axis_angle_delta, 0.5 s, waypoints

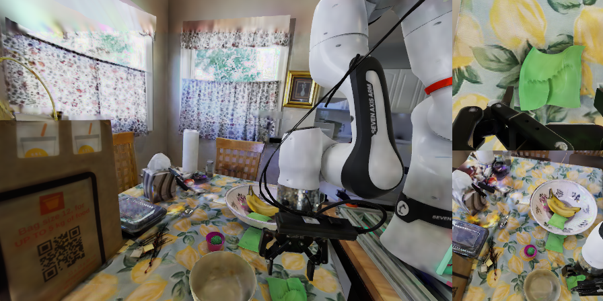R 304 79 52, -2 14 -99, 99 10 -1, 87. Camera 413 462 414, 16 -97 -20, -98 -18 8

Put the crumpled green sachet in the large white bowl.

position: 0.3 0.8 -4.8; rotation: 0.21 -0.97 0.14 0.9; gripper: 8.8
